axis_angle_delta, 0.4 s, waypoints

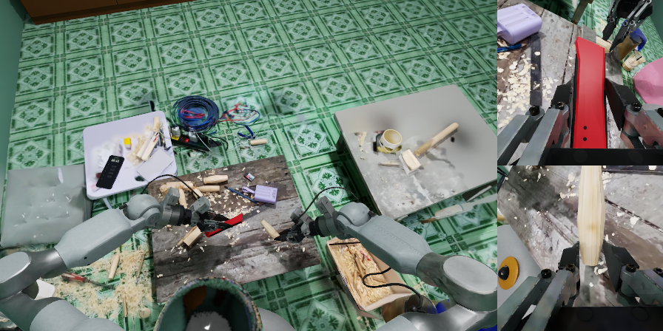R 399 -132 74, -6 72 -69, 76 -41 -50, 24. L 418 45 131, 10 -86 -50, -83 -34 44, 31. Camera 72 -37 1183, 48 3 -88, 8 -100 1

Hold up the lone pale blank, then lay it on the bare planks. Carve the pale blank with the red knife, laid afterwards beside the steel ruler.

right position: -0.1 -6.3 -1.5; rotation: -0.88 -0.42 0.20 24.4; gripper: 0.0
left position: 0.9 -7.7 -3.9; rotation: 0.73 -0.43 0.53 17.9; gripper: 0.0
